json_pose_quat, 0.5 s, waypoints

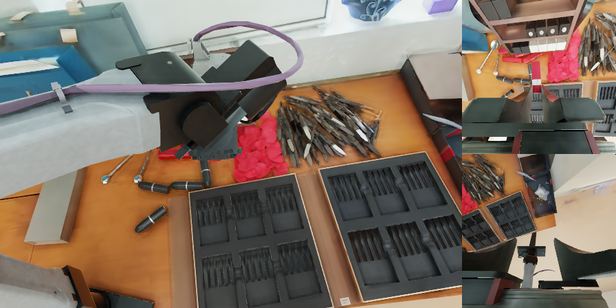R 273 -354 301, 46 -1 -89, 0 -100 1, 87. L 301 140 128, 55 23 -80, 26 -96 -10, 20. Camera 56 13 554, 47 19 -86, 21 -97 -10
{"right": {"position": [0.273, -0.354, 0.301], "rotation": [0.003, 0.972, 0.000, 0.234], "gripper": 0.087}, "left": {"position": [0.301, 0.140, 0.128], "rotation": [0.090, -0.943, -0.108, -0.302], "gripper": 0.020}}

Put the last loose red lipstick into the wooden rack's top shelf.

{"right": {"position": [0.273, -0.354, 0.302], "rotation": [0.003, 0.972, 0.000, 0.235]}, "left": {"position": [0.367, 0.172, 0.249], "rotation": [0.040, -0.970, -0.147, -0.188], "gripper": 0.006}}
